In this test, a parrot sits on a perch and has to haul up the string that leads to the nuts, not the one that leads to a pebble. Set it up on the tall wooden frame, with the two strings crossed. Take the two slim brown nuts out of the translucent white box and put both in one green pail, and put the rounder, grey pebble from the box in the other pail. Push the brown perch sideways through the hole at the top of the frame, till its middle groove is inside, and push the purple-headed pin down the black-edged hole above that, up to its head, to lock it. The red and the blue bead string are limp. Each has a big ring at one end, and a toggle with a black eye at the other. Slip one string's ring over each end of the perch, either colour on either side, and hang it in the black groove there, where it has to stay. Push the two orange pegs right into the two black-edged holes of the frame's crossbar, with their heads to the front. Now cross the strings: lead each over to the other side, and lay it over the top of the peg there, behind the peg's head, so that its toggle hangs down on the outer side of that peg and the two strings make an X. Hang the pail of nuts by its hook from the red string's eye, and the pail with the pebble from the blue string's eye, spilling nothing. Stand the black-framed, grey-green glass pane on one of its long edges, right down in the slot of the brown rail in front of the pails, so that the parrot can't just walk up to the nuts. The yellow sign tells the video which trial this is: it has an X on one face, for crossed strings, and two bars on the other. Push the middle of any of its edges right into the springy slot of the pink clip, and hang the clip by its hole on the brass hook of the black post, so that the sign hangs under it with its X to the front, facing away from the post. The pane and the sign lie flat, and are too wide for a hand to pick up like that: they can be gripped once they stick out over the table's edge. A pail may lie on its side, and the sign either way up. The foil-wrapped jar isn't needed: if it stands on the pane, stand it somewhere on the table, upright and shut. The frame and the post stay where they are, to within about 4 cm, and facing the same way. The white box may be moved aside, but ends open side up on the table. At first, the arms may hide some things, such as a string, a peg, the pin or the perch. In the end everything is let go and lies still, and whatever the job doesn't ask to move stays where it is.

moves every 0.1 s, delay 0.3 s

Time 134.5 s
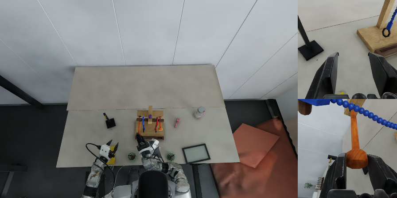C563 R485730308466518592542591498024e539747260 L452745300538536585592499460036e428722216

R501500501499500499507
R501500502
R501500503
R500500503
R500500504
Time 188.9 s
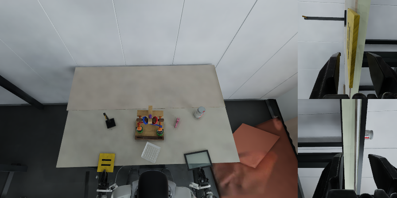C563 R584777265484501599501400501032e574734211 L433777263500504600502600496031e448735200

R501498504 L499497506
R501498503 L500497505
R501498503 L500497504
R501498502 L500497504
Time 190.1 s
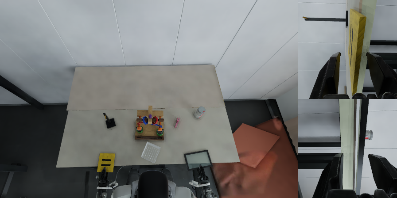C563 R584776268484500599500400500032e574734211 L433776266501503600502600497031e447736201

R500500500500500500481 L500500500500500500482
R500502500
R500502500
hold
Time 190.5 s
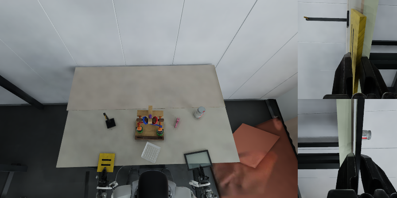C563 R584776268484499599500400499005e574734211 L433776266501502600501600498004e447736201

R500497499 L500498500
R500492500 L500493500
R500483500 L500487500
R500475501 L500482500
R488470510501499502496 L500475501
R477467519501497503496 L500471501
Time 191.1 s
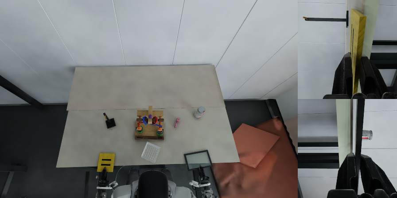C563 R584775267484502599500400502005e575732210 L433775266501504600501600496005e447735200

R467473526499495504496 L500477502
R464478528497495504496 L499486503
R464483528496495504496 L499493502
R464482527495495503496 L499496500
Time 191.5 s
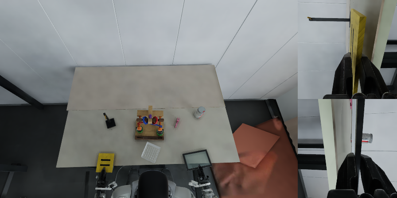C563 R580769269482509598501400509005e576725205 L433769265501505600501600495005e448731196

R465481528494495503496 L499496500
R466480527493495503496 L499496500
R467479527492495503496 L500496500
R468477529491494502496 L500498500
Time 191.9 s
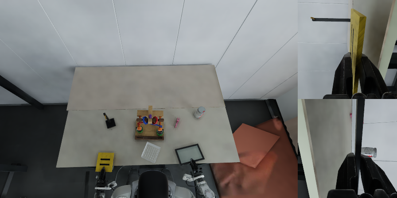C563 R568765277476518595503402520005e576722204 L433767266501504600501600496005e447730196

R472478526492495502496
R473474526489496501496
R474473526486496500496
R479475521491497500496
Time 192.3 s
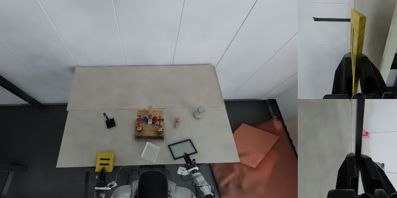C563 R558761286469533589502406535005e579721208 L433766266501503600501600497005e447729196

R481476518489498499496
R482476518486498498496
R480471519485498496496
R483477514484500497496e504484545
